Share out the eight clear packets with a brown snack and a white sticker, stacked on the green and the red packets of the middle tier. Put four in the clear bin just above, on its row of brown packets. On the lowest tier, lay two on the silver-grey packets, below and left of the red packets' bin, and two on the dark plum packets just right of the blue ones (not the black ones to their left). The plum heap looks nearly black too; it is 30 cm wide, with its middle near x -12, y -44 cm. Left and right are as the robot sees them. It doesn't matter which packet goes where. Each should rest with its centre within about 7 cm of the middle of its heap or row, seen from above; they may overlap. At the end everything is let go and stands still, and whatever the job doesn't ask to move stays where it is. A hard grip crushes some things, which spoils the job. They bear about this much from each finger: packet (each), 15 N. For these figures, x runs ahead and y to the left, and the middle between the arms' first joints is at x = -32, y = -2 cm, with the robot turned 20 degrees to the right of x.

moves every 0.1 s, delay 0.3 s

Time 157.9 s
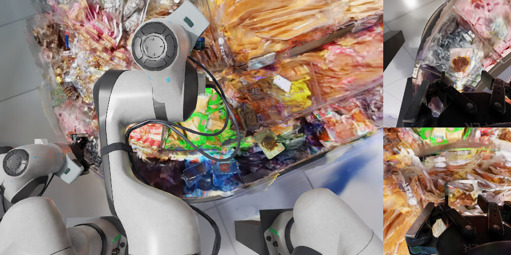C574 R490668354505583555400504503065e508628201 L408764299521594526496474597078e350634205

R497501501
R498501499
R499501498
R499500498
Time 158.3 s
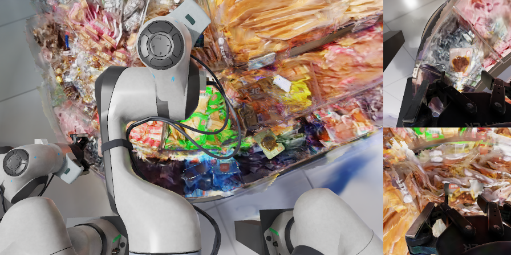C574 R489667356501583556400501501065e508627202 L408764299521594526496474597078e350634205

hold
hold
hold
hold
